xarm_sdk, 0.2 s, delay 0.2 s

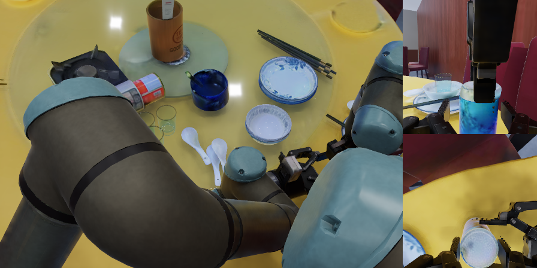R 491 -346 116, -1 1 -100, -40 92 1, 50. L 494 -337 85, 37 -93 -8, -93 -37 0, 68. Camera -5 1 881, 60 -2 -80, -1 -100 2
right.set_servo_cartesian([490.8, -345.8, 115.7, 179.6, -0.2, -156.6])
right.set_gripper_position(486)
left.set_servo_cartesian([493.7, -336.6, 84.8, -177.5, -85.3, -70.9])
left.set_gripper_position(657)

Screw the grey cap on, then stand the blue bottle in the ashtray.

right.set_servo_cartesian([490.7, -345.8, 119.9, 179.6, -0.2, -156.6])
right.set_gripper_position(95)
left.set_servo_cartesian([484.6, -318.8, 85.4, -178.0, -85.1, -70.6])
left.set_gripper_position(655)
